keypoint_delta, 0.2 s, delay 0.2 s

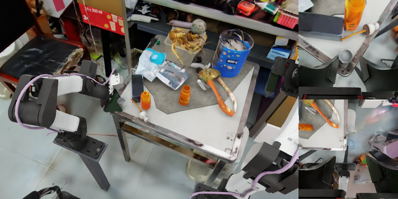R 399 545 400, 18 87 45, 93 1 -38, 87. L -128 818 565, 82 56 10, 16 -6 -98, 58. Camera 854, 0 81 58, 100 0 0

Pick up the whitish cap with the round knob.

L503502508496508520497499500
